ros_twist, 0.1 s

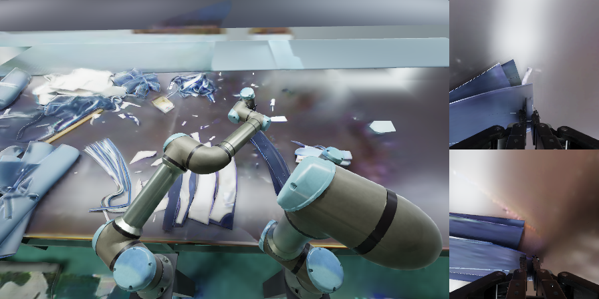R 342 -331 47, -6 25 -97, -97 -24 0, 9. L 849 -166 55, 23 -20 -95, 97 14 20, 8. Camera -93 1 915, 65 2 -76, 1 -100 -2

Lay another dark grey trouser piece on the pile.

right_twist: {linear: {x: -0.002, y: -0.001, z: -0.008}, angular: {x: 0.00, y: 0.00, z: 0.00}}
right_gripper: {position: 0.000}
left_twist: {linear: {x: -0.001, y: 0.002, z: -0.015}, angular: {x: 0.00, y: 0.00, z: 0.00}}
left_gripper: {position: 0.000}
